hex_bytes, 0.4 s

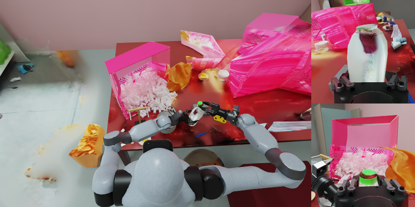R 315 969 651, -79 20 58, 59 0 81, 42. L 312 1127 653, 86 34 37, 36 10 -93, 81. Camera 1256, 0 83 56, 100 0 0

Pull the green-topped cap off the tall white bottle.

7817FC819800800800FFF7B180B81D8038007FE8D9
